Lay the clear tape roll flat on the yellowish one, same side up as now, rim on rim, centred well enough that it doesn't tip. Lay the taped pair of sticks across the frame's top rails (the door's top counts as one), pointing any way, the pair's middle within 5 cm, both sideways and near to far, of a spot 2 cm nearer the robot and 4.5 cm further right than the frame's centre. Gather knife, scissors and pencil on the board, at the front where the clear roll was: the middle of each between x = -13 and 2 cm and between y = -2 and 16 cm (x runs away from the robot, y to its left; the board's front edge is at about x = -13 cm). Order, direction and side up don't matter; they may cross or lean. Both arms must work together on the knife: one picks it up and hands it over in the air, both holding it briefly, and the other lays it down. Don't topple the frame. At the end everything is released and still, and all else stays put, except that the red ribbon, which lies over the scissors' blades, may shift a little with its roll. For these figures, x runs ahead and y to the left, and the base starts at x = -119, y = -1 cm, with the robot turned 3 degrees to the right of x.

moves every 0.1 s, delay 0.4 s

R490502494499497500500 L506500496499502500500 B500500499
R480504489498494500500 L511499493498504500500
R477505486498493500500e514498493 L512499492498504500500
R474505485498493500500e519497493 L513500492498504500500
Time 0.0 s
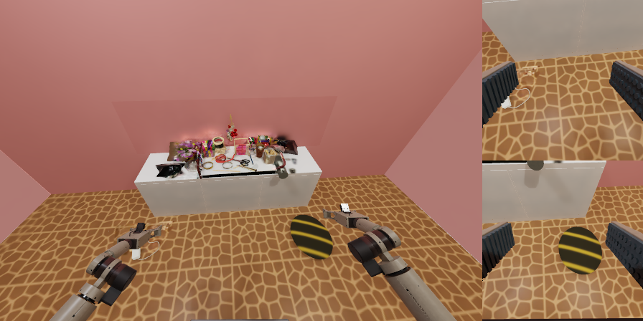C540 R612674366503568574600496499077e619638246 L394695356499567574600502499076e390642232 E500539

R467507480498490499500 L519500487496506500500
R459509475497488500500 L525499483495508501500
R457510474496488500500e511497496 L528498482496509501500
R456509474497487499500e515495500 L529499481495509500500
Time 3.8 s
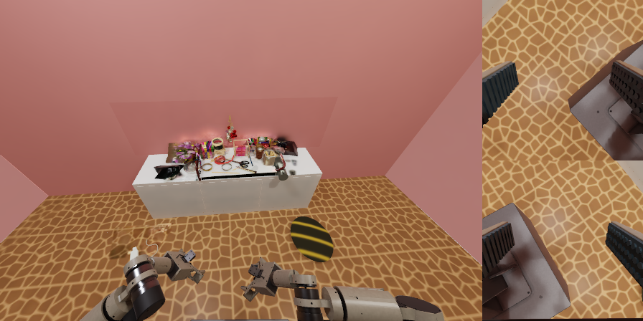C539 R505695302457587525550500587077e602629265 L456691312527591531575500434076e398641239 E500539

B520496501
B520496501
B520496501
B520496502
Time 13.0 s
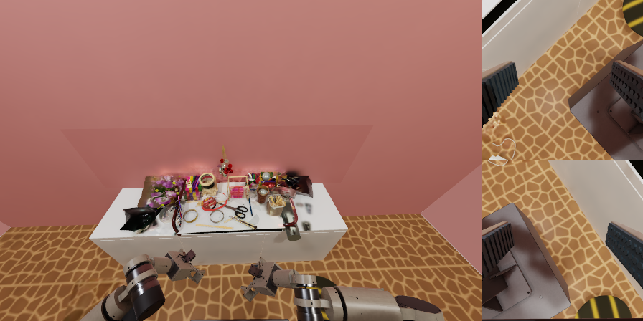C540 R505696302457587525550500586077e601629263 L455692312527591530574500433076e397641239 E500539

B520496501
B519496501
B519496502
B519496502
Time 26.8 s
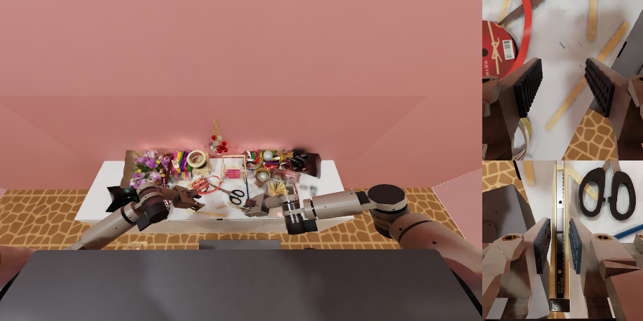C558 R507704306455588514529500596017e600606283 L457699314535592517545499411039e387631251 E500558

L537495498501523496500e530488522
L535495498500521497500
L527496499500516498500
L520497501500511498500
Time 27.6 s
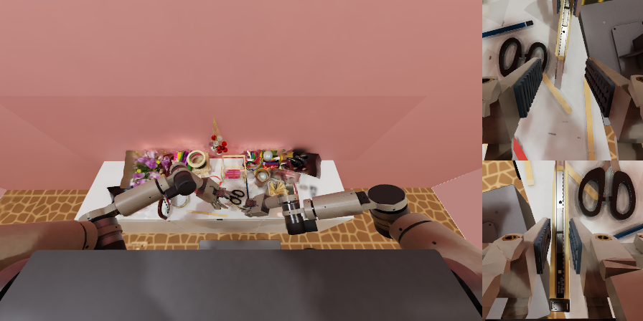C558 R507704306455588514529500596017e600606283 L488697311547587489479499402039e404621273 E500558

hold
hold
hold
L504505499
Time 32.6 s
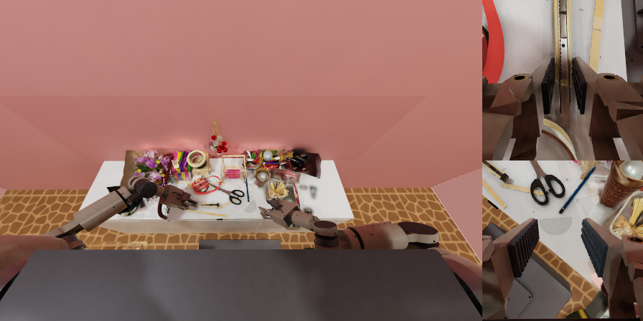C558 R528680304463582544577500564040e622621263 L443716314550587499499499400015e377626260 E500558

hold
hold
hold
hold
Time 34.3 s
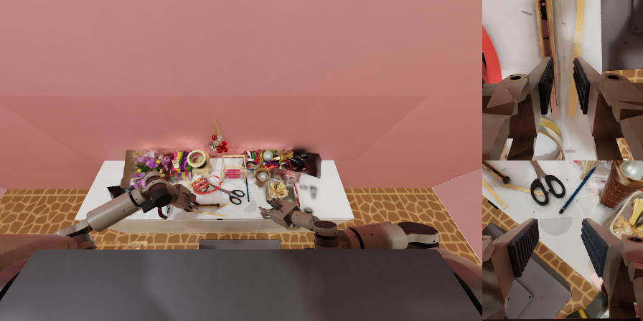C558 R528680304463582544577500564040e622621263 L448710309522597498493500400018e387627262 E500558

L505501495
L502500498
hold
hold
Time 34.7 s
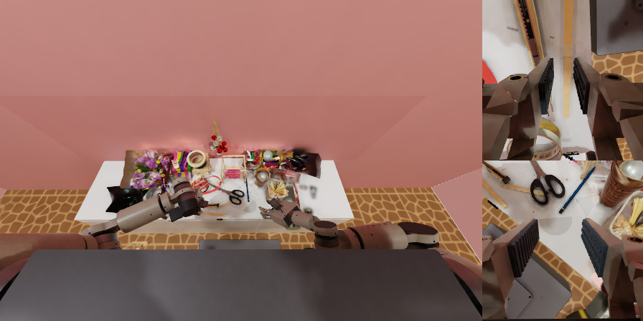C558 R528680303463582544577500564040e622621263 L454709306501600500487500401018e404627263 E500558

hold
L499505500500500500490
L499510500500500500490
L499511500500500500494
L499511500e507503492
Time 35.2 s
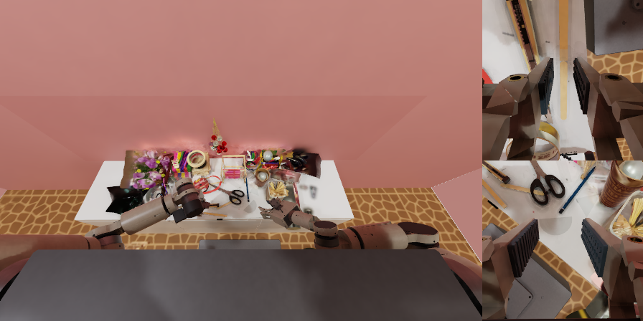C558 R528680303463582544577500564040e622621263 L455710305500600500487500401018e407627262 E500558

L499510499e509503491
L501509498
L500508500
L499506500
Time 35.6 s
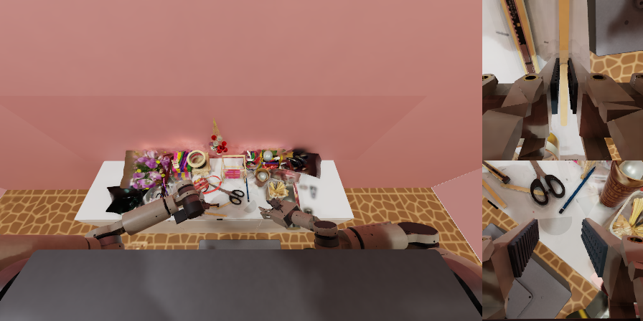C558 R528680303463582544577500564040e622621263 L454714305500600500486500401007e407627262 E500558

L500503500
hold
hold
hold
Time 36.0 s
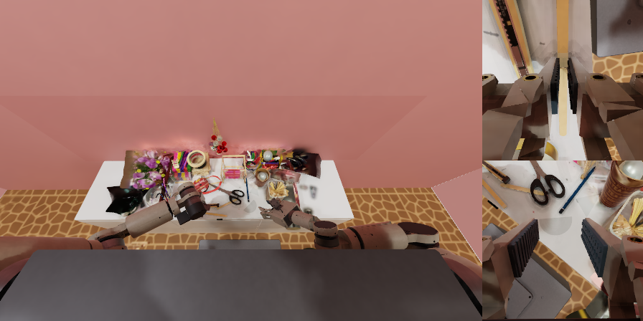C558 R528680303463582544577500564040e622621263 L455718305500600500487500401007e410628260 E500558

hold
hold
L500501500
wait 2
L500501500
hold
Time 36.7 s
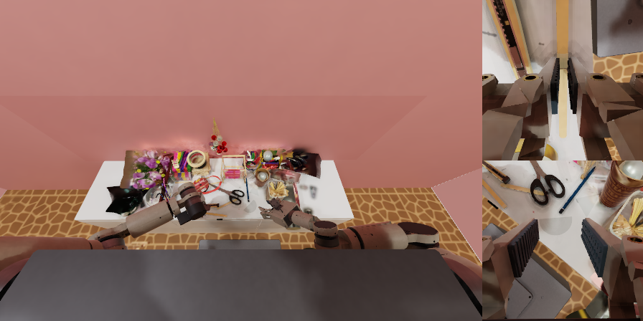C558 R528680303463582544577500564040e622621263 L455718305500600500487500401007e410628260 E500558

L499501500
hold
L500501500
hold
hold
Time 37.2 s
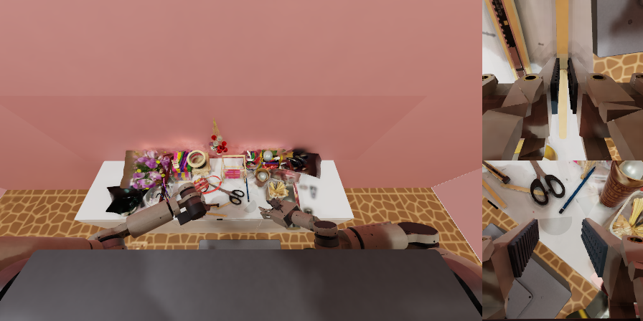C558 R528680303463582544577500564040e622621263 L455719305500600500487500401007e410628260 E500558

hold
hold
L500499500
L500498500
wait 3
L500501500
hold
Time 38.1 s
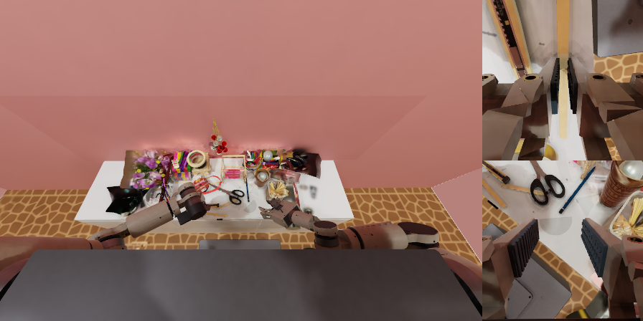C558 R528680303463582544577500564040e622621263 L455718305500600500487500401007e410628260 E500558

hold
hold
hold
hold
hold
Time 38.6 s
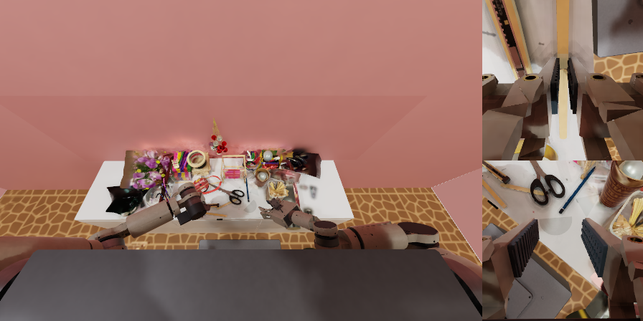C558 R528680303463582544577500564040e622621263 L454718305500600500487500401007e410628260 E500558

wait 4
L500500500500500500495
L500500500500500500495
hold
hold
hold
L500500500500500500507
hold
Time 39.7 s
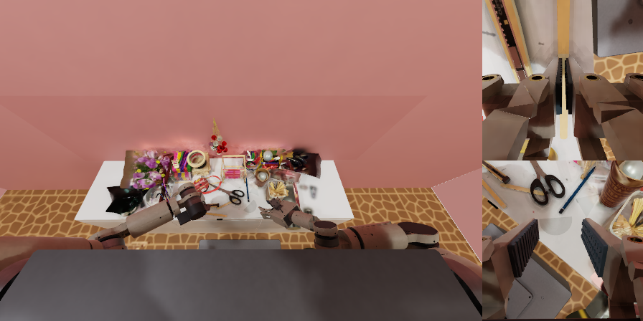C558 R528680303463582544577500564040e622621263 L454718305500600500487500401002e410628260 E500558

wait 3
L500494500
L500487500500499500500
L500492500500493500500
L500498500500487499500
L500499500500484499500
L499499500500482499500
L499499500500478499500
L500500500500474499500
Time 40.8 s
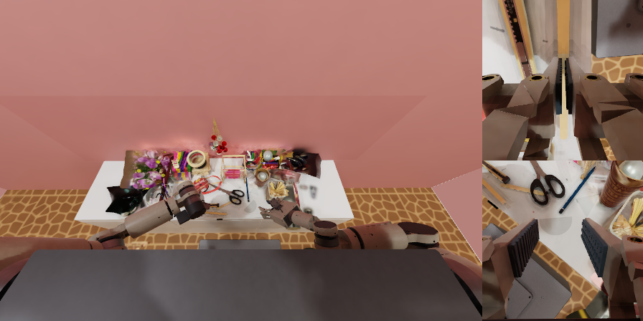C558 R528680304463582544577500564040e622621263 L454715305500600500494500400002e410628259 E500558

L500500500501474498500
L500500500501475498500e499502493
L500500500500477499500e499501497
L498500501500479500500
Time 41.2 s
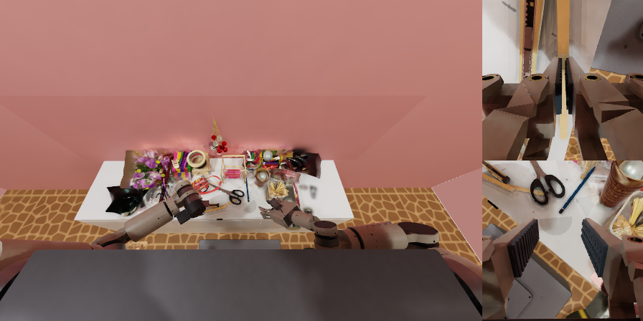C558 R528680304463582544577500564040e622621263 L454715305502600500526500404002e412629255 E500558

L499501500500483499500
L500501500501488499500
L500500500501492500500e495501502
L500500499500495500500e492500505
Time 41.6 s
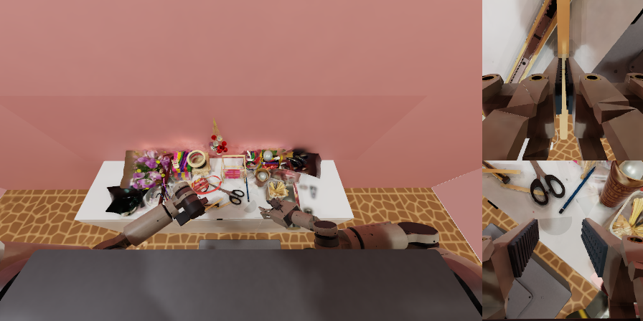C558 R528680304463582544577500564040e622621263 L454715306503600502560500420002e413630252 E500558

L499500501500495500500
L500500501500494500500
L500503500500496500500
L500506500
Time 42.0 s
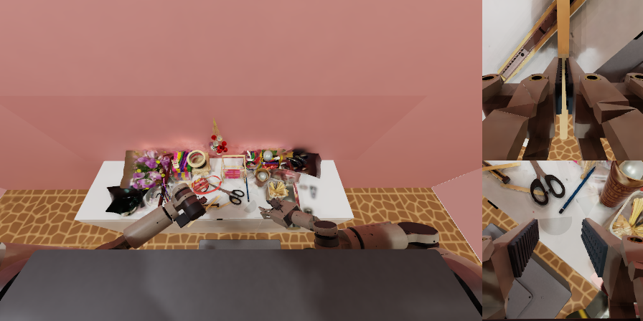C558 R528680304463582544577500564040e622621263 L454715305503600503573500432002e413630251 E500558

L499504500500499500518e493500505
L500500500500499500518e493500504
L499499501500500500512
hold
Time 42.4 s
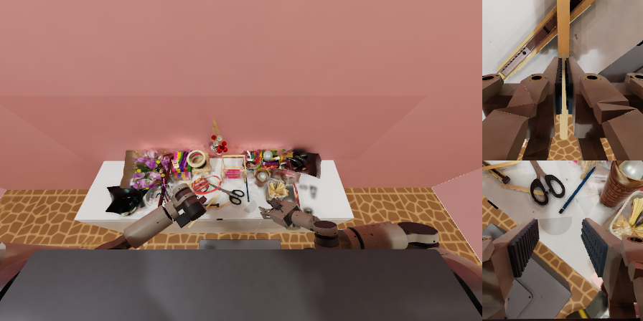C558 R528680304463582544577500564040e622621263 L453716306503600504577500436002e413630251 E500558

hold
hold
hold
hold
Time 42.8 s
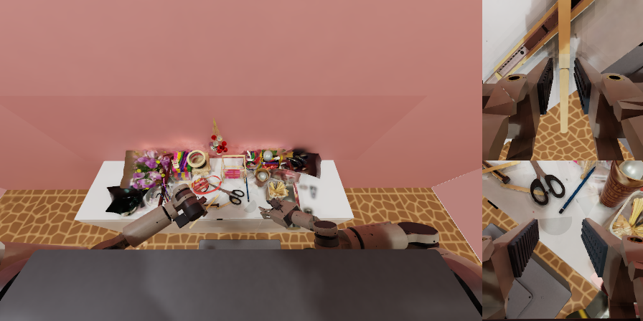C558 R528680304463582544577500564040e622621263 L454716305504600503578499437019e411630252 E500558

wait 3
L501502500499500501500
L501504500498500502500
L501504500498499502500
L501504500498499502500
L501502501499500501495e499496510
L500500500500500500495e496498507
L499500501500500500492
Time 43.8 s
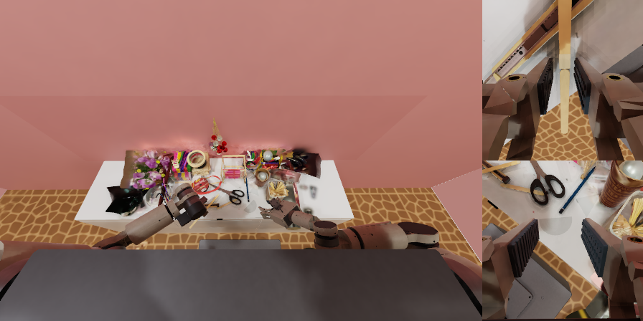C558 R528680304463582544577500564040e622621263 L454718305501600501578500437019e412629254 E500558

L500500500500499500493
L500500500500500500494
hold
hold
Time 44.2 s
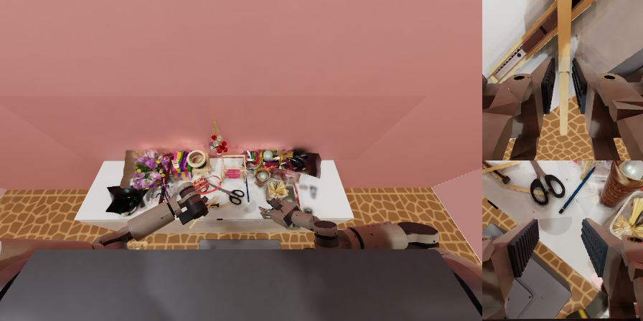C558 R528680303463582544577500564040e622621263 L454718306500600500578500437015e413628257 E500558

hold
hold
L500494500500503501495
L500488500499507501495
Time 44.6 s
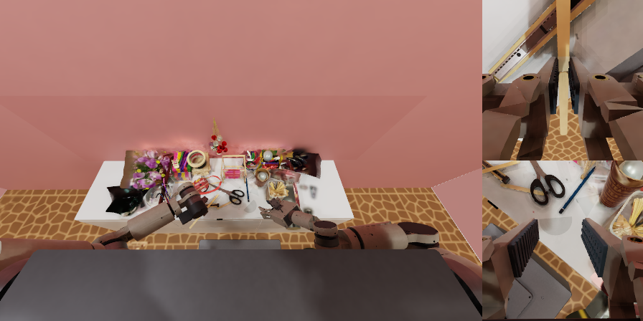C558 R528680303463582544577500564040e622621263 L454719306500600500578500437009e412628257 E500558

L500475501498516501495
L500465503498523502506
L499463508499524502500
L498461511499525502500
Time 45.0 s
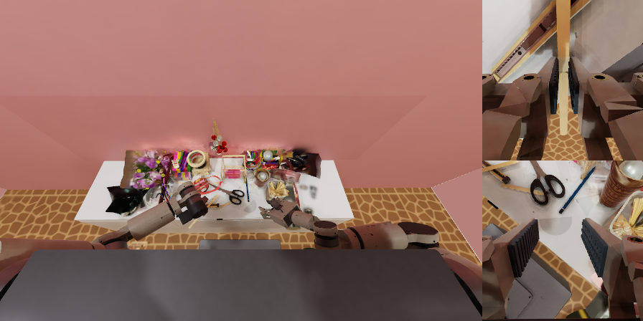C558 R528680303463582544577500564040e622621263 L454717305500600499576500435008e412628258 E500558

L497461513499526503500
L497462515500525503500
L497469513500520502500
L498475511500517502500
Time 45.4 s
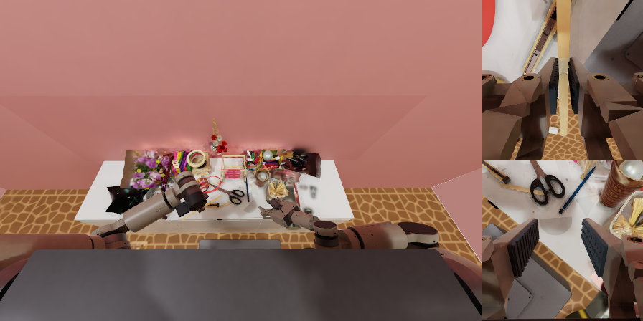C558 R528680304463582544577500564040e622621263 L453702307496600497549499413008e411625264 E500558

L499483507500511501500e506495505
L499490505500506501500e507499499
L500496501500503500500
hold
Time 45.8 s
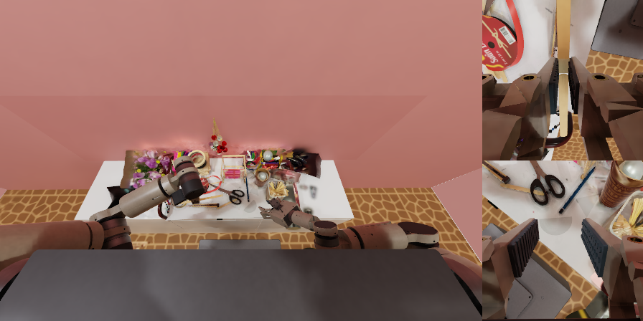C558 R528680304463582544577500564040e622621263 L452688312491600498519499402008e411620272 E500558

hold
hold
hold
B501495495
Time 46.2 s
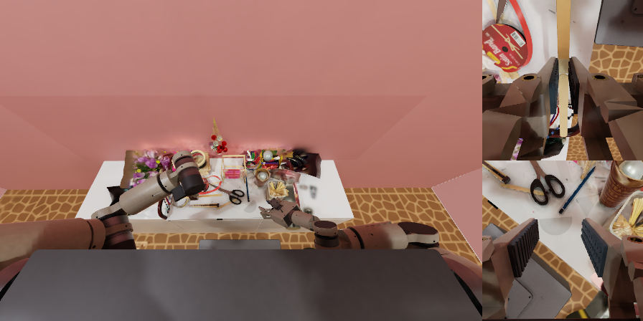C558 R528680304463582544577500564040e622621263 L452683314490599499507500400008e413619274 E500558

B501490490
B501486485
B502482485
B502481482
B502481481
B502481481
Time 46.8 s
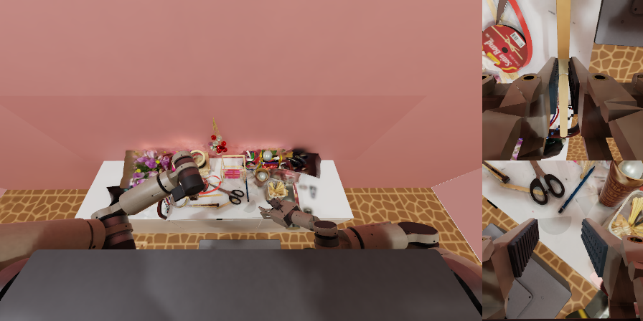C558 R529680303463582544577500564040e622621262 L452683314490599499506500400008e413619274 E500558

B502481481
B502481481
B502481481
B502481481
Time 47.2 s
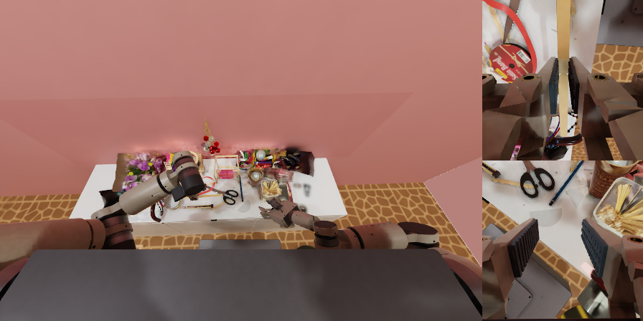C557 R528681308463582543576500565040e621622268 L451683318490599499507500400008e412619278 E500558

B502481481
B502481481
B502481481
B502481481
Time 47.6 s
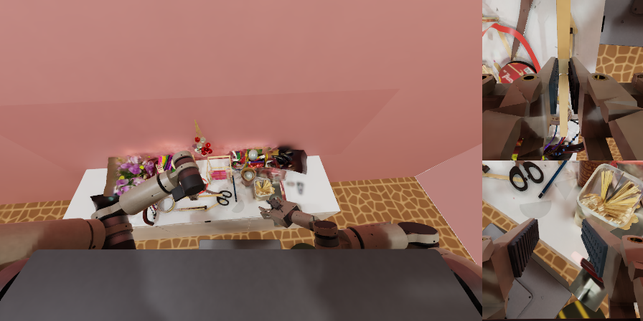C558 R526682305463582544577500564040e619622263 L449684316490599499506500400008e410620276 E500558

B502481481
B502481481
B502482482
B502482482
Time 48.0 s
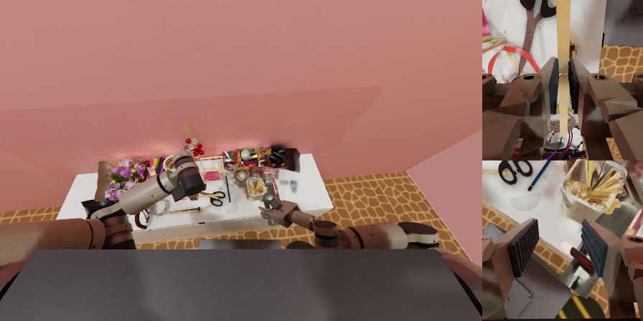C558 R531682306463582544576500565040e625622266 L455684316490599499507500400008e416620276 E500558

B502482481
B502481481
B502481481
B502481481
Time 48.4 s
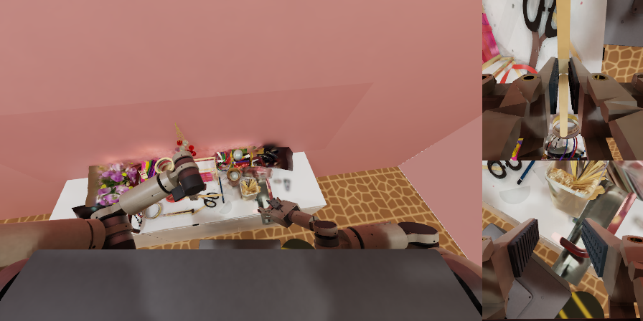C557 R524683306463582544577500564040e618623266 L448685317490599499507500400008e409621277 E500558

B502481481
B502481481
B502481481
B502481481
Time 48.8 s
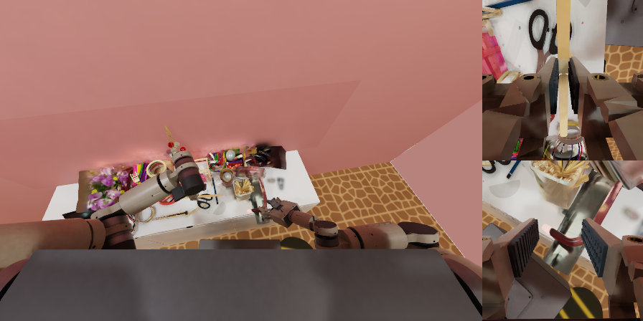C559 R527685302464582544577500563040e620625260 L451687314490599499505500400008e411623274 E500558

B501481481
B501481481
B501481481
B500486486
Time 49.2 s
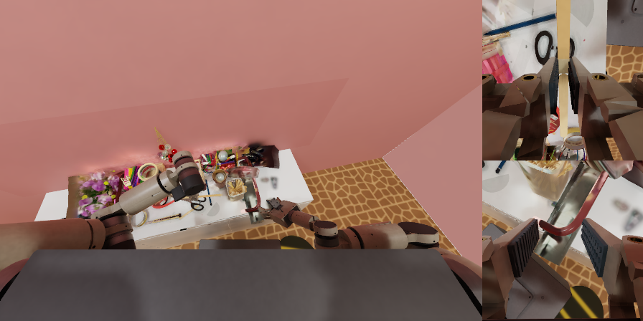C559 R528681303463582544576500565040e622622262 L452683313490599499507500400008e413619272 E500558

B500491491
B499495495
hold
hold
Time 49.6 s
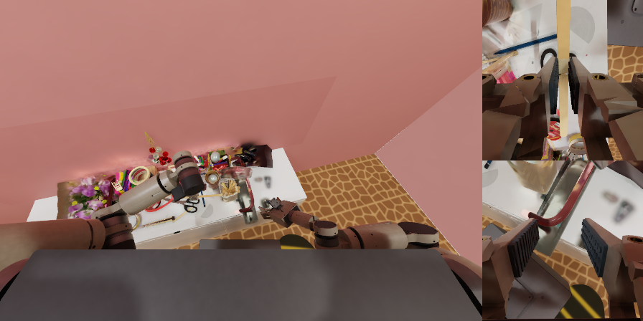C558 R525680304463582544577500564040e618621263 L449683315490599499506500400008e409619274 E500558

hold
hold
L496500506
L491500512500499501500
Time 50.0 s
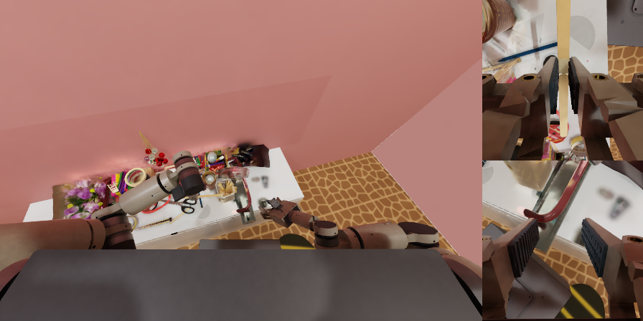C558 R531680306463582544576500565040e624621266 L454682316490599499507500400008e415618276 E500558

L480499523500497501500
L472499533500496500500
L468500538500496500500
L466500539500496501500
L467499538501496501500
L467498538501496501500
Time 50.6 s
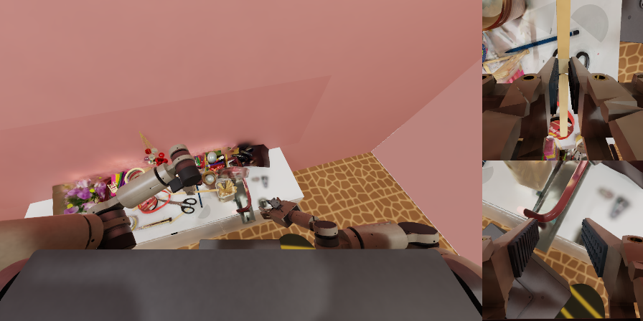C558 R526682304464582545578500563040e619622261 L444684323489599499507499400008e407617281 E500558

L473498531500497501500
L479498525500497500500
L485499517
L490499512
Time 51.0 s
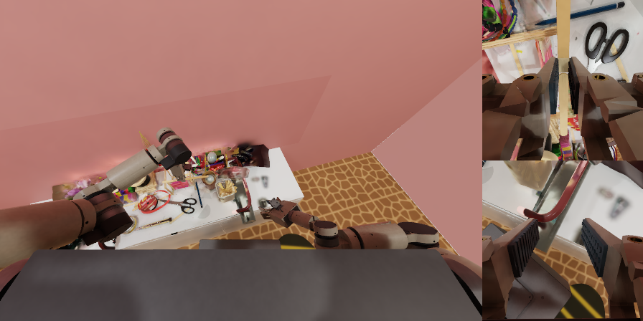C558 R526682304464582545578500563040e619622261 L430685341489599498513500401008e402610289 E500558

L495499506
hold
hold
hold
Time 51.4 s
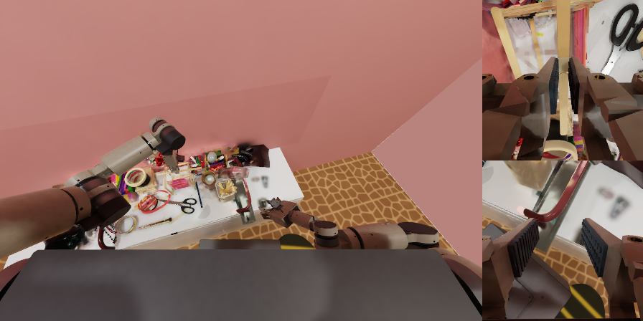C558 R526682304464582545578500563040e619622261 L422685350489599498516500401008e401603295 E500558

L499506500
L498511500500502500500
L498511499500503500500
L498510499
L499509500
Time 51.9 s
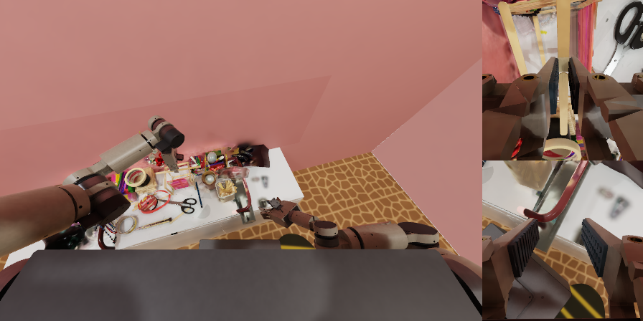C558 R526682304464582545578500563040e619622261 L421685351489599498516500401008e401602296 E500558

L500507500
L500503500500501501514
L500500500500501500510
L500499500500500500506
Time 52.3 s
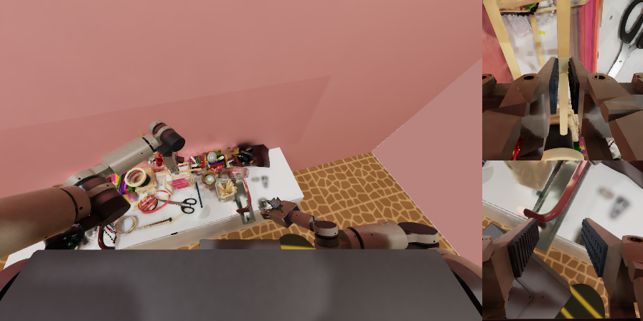C558 R526682304464582545578500563040e619622261 L420690351489599498514500401008e401602295 E500558

hold
hold
hold
hold
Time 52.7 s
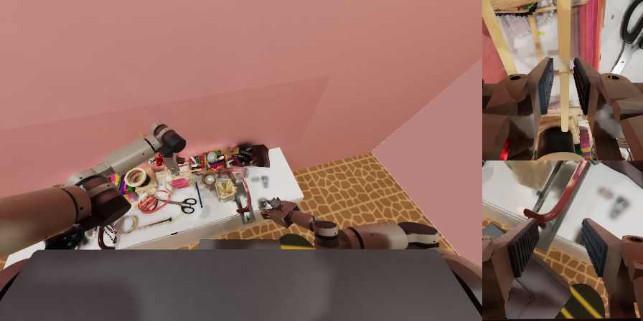C558 R526682304464582545578500563040e619622261 L420691351488599498513500401018e401602295 E500558

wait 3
L500492500
L500484501
L499482484500503499528
L498482467500506498528
L496493455500507497517
L496501448500508496500
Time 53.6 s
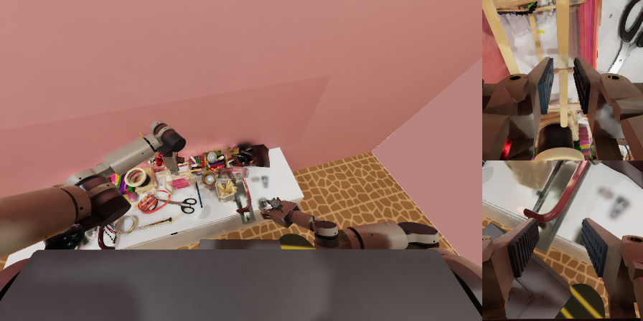C558 R526682304464582545578500563040e619622261 L420688351488599498513500401018e400604294 E500558

L496514450500510496500
L497524454500511496500
L497538471500510497500
L498549488499510497500
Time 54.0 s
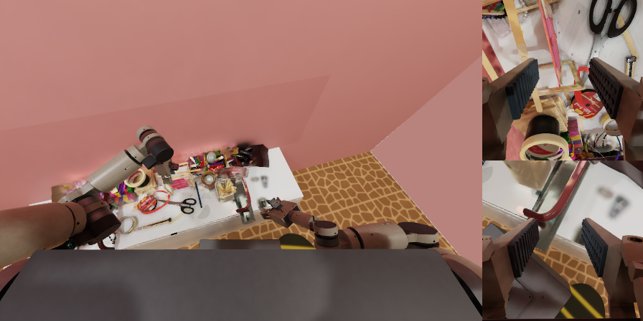C558 R526682304464582545578500563040e619622261 L419682336492600499504500400046e390615285 E500558

L498543495499508498500
L498535498500505499500
L499523498499504499500
L499513498
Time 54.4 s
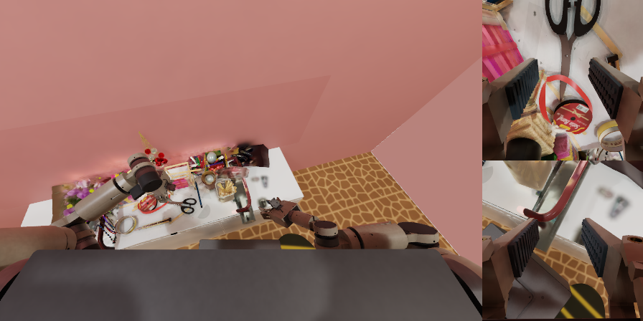C558 R526682304464582545578500563040e619622261 L418696321498600501488500401046e380625271 E500558

L500506500
hold
hold
hold
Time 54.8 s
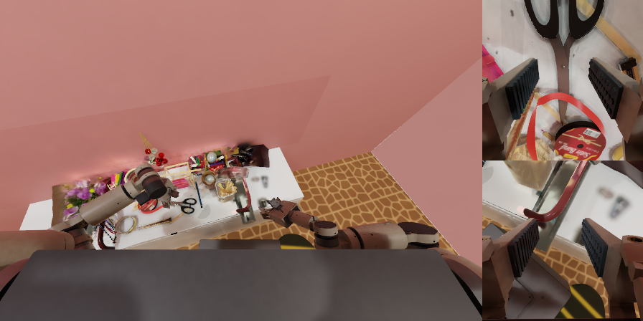C558 R526682304464582545578500563040e619622261 L417709320500600500480500402046e379626268 E500558

L499508501
L498515501500501500500
L498517500
L499518500
L499514500
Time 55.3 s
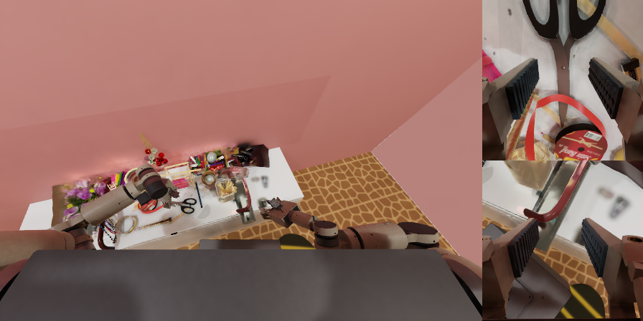C558 R526682304464582545578500563040e619622261 L417711320500600500480500402046e379626268 E500558

L499511500
L500505500500501500460
L500500500500501500460
L500500500500500500467
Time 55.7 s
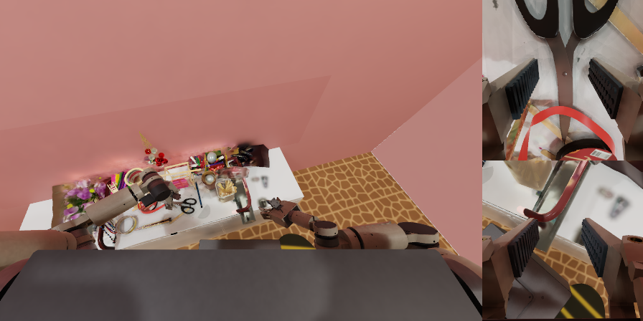C558 R526682304464582545578500563040e619622261 L417718320500600500479500402046e381626268 E500558

L500500500500500500470
L500500500500500500470
L500500500500500500470
hold
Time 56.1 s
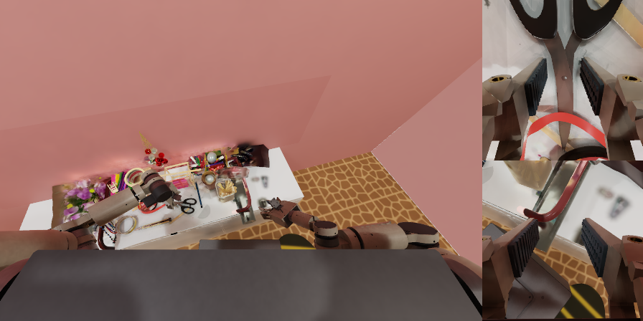C558 R526682304464582545578500563040e619622261 L417720320500600500478500402030e381626268 E500558

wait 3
L501496500500500497490
L503493500499500494490
L517495497499500497490
L531497495
L539498493
L541497492
L524485489500493500490
